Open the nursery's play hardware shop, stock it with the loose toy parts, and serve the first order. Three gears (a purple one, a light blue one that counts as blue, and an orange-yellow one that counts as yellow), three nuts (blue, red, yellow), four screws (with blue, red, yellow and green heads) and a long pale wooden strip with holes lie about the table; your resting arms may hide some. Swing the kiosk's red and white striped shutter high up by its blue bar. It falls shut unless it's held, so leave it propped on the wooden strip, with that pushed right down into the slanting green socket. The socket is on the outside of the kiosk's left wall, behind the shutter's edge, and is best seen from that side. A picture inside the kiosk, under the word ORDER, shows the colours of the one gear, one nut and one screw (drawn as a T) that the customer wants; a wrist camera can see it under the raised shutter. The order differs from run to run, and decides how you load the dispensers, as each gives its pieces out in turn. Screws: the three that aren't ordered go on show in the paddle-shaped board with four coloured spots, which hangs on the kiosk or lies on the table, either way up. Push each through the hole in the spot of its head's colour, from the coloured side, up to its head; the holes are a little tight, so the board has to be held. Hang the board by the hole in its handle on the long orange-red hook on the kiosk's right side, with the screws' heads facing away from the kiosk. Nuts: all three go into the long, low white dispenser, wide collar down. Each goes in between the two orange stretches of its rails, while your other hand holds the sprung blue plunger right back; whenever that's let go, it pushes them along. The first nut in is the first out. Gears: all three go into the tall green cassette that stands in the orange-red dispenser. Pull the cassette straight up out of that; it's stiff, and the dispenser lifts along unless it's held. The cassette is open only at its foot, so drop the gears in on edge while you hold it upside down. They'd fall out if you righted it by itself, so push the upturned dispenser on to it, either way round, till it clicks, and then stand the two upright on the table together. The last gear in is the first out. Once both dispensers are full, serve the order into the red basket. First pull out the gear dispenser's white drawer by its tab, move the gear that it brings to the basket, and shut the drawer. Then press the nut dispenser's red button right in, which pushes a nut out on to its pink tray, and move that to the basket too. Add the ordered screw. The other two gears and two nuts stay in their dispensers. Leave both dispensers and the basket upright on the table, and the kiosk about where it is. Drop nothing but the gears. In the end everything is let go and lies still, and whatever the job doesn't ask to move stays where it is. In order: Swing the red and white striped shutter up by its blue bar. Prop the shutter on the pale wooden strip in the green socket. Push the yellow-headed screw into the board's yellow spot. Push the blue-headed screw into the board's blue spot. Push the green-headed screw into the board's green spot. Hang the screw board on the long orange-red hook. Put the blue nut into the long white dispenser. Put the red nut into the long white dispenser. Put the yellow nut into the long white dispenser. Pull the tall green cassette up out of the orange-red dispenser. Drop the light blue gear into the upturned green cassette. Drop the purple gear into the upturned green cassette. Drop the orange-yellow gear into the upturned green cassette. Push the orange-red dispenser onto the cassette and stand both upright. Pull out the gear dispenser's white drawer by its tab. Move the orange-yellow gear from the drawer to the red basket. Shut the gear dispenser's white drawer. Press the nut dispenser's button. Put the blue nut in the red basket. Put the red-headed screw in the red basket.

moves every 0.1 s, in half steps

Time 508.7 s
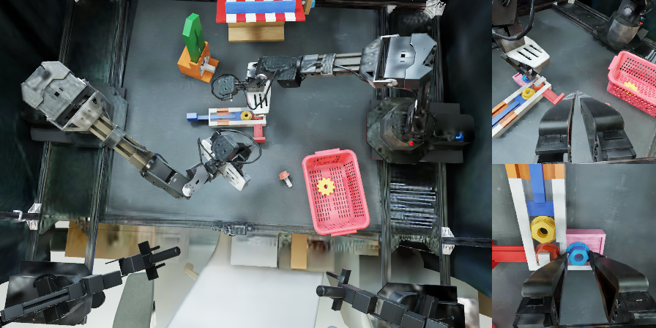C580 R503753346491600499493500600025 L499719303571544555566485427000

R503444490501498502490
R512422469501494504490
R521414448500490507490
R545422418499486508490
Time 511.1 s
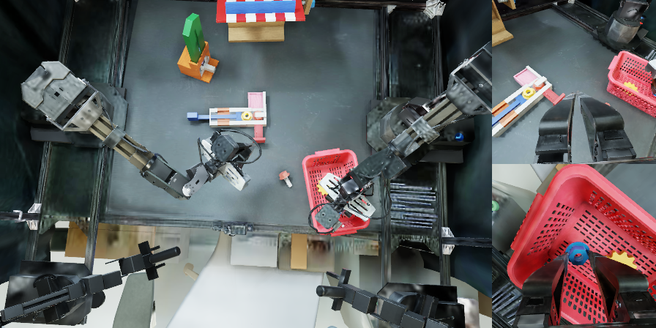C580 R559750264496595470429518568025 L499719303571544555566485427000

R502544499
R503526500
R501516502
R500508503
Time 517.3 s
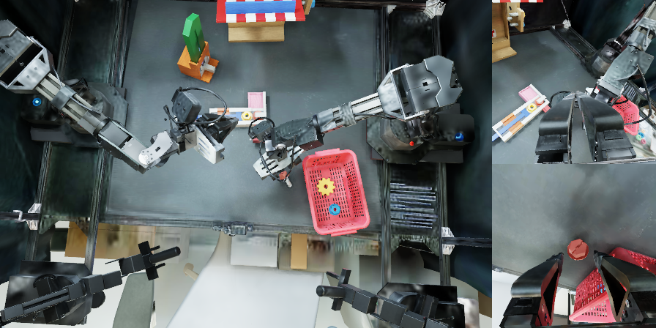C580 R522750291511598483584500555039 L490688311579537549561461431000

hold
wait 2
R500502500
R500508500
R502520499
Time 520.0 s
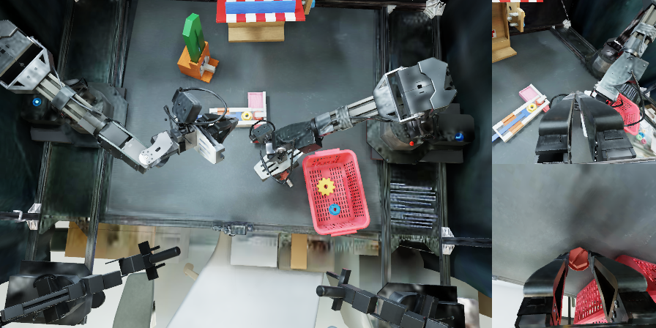C580 R523755290511598484584500555023 L490688311579537549562461431000

R498464494
R491442487498498501490
R482420461499488506490
R478408439499480508490
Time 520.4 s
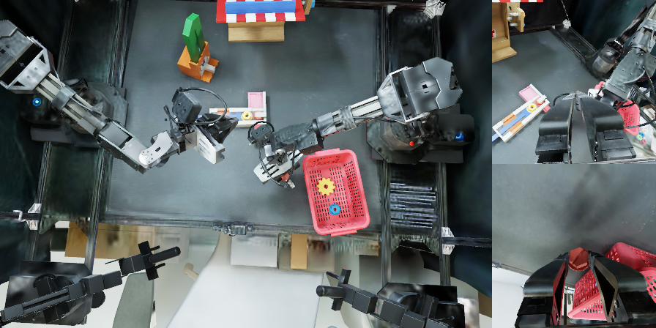C580 R523747287513598485581498559023 L490688311579537549562461431000

R482404407499472508490
R487400386499464508490
R508410388499458508490
R528424398500454507490
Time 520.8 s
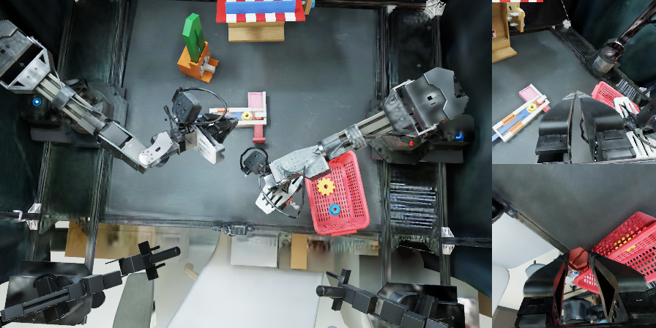C580 R523733269513598488565501576023 L490688311579537549562461431000

R552446432500446507490
R568462461499440508490
R580478494499434508490
R589494514500430507490
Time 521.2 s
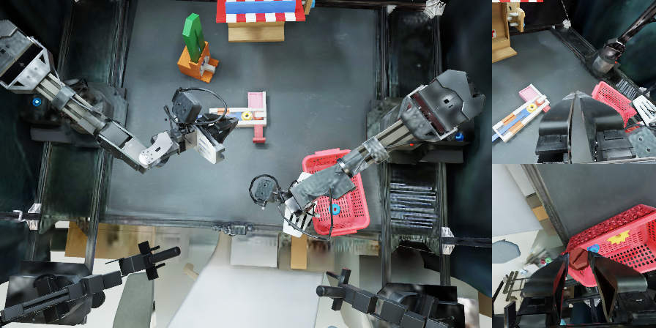C580 R536729262514599494530502595023 L490688311579537549562461431000

R593504526500430507490
R594508531500428507490
R586514534501430504490
R583520536500434503490
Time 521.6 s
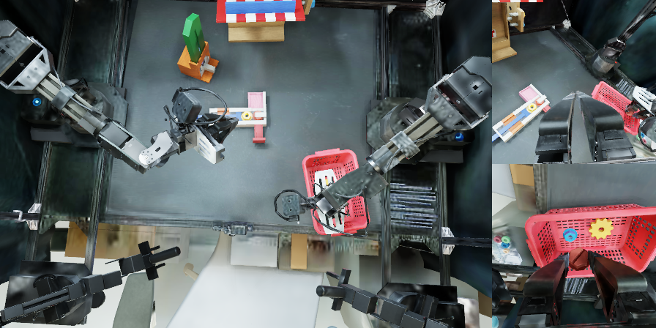C580 R552731268513599501484502599023 L490688311579537549562461431000

R565534532501448502490
R550544525500460503490
R529558516498478501490
R514568509498490501490
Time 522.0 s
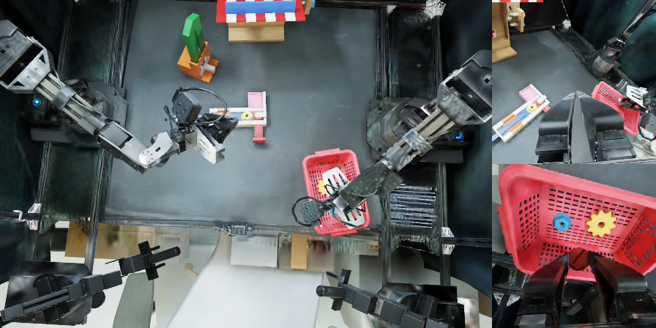C580 R560738272512599504461501592023 L490688311579537549562461431000

R505572504
R503570500
R503554500
R503540500
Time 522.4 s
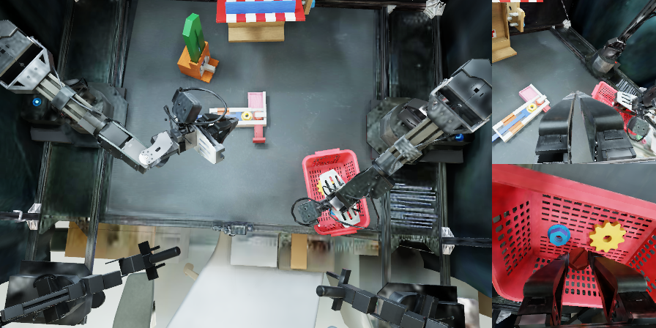C580 R560751272512599503460501592023 L490688311579537549562461431000

R503522500
R503510500
R503504500
hold
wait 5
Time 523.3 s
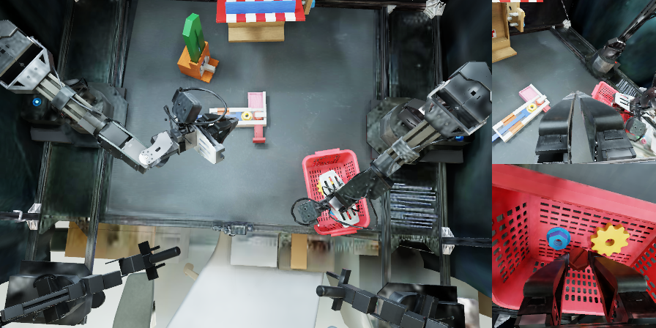C580 R561753272512599503460502592023 L490688311579537549562461431000

R501500502502500499514 L500500500500500500540
R500500500500500500512 L500500500500500500540
R498500501500502500508 L500500500500500500540
L500498500500500500529
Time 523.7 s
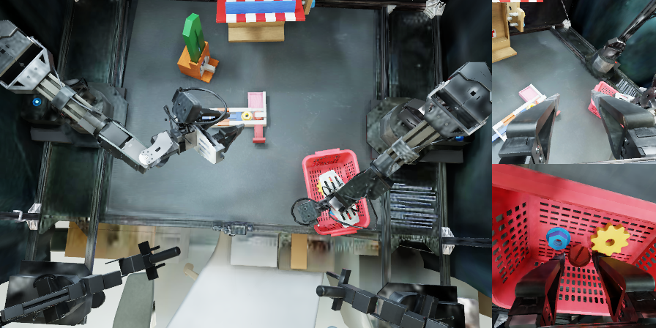C580 R561753272512599503460502592034 L490688311579537549562461431048

L500500500500500500516
L500498500499500498506
hold
hold
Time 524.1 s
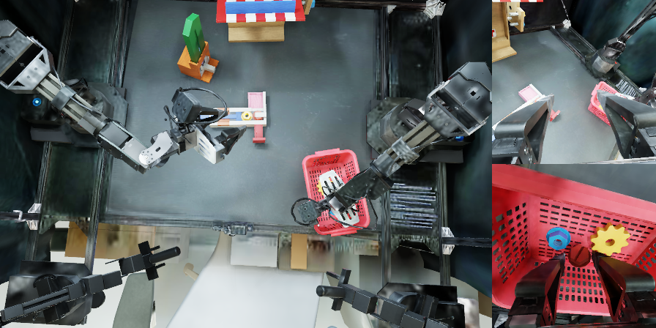C580 R561753272512599503460502592034 L490688311579537549562461432058

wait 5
R499488498
R499476498
R496448498
R490426493
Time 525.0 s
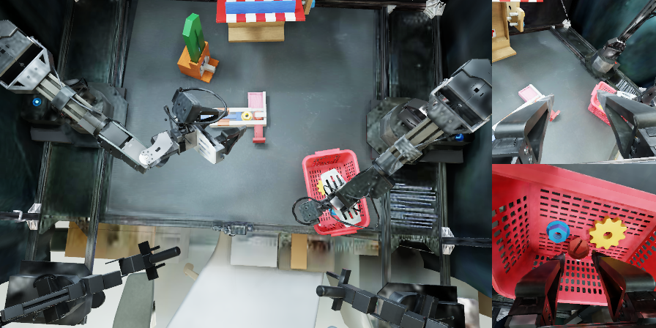C580 R561748273513599504461501592034 L490688311579537549561461431058

R490406493
R489396495
R494392502498498504510
R497392510498500501510
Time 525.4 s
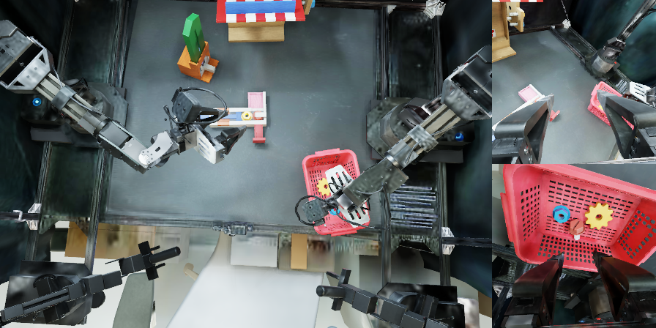C580 R561732273513599505460501592040 L490688311579537549561461431058

R503400518498500501517
R505408521498500504512
R505428516498502504511
R501446512497502502506
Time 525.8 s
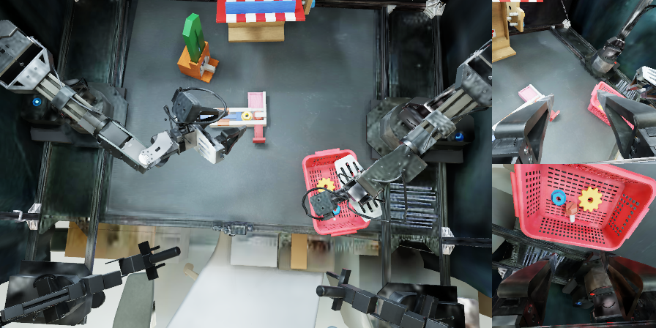C580 R563718276513599505460501592057 L490688311579537549561461431058

R497470507
R494482502
R493490497
R490492497
R493492497
R493490497
R493492497
R492492496
R493492497
R493492497
R492492496
R492492496
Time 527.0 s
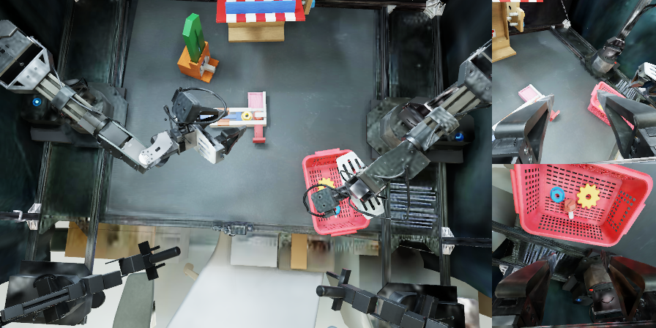C580 R563716277513599504461501592059 L490688311579537549561461431058

R493492497
R494494499
R497496500
R497496500
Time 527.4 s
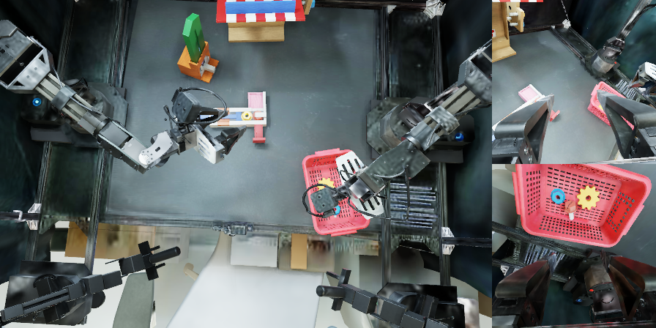C580 R563716277513599504461502592059 L490688311579537549561461431058

R497496500
R499496498
R497496500
R497496500
